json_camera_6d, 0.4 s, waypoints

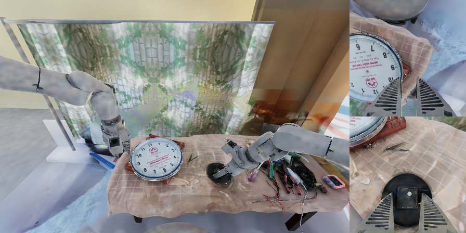R 239 293 745, -27 58 77, 78 -34 53, 69. L -247 180 673, -8 72 69, -94 18 -29, 39. Base. Camera 674, 1 -84 -55
{"right": {"position": [0.239, 0.293, 0.745], "rotation": [-0.562, -0.744, 0.361, 0.781, -0.335, 0.527], "gripper": 0.069}, "left": {"position": [-0.247, 0.180, 0.673], "rotation": [0.331, 0.673, -0.661, -0.941, 0.179, -0.288], "gripper": 0.039}, "base": [0.000, 0.000, 0.000]}

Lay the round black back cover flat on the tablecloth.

{"right": {"position": [0.239, 0.295, 0.746], "rotation": [-0.569, -0.738, 0.362, 0.777, -0.338, 0.531], "gripper": 0.050}, "left": {"position": [-0.247, 0.181, 0.673], "rotation": [0.326, 0.673, -0.664, -0.942, 0.175, -0.285], "gripper": 0.040}, "base": [0.000, 0.000, 0.000]}
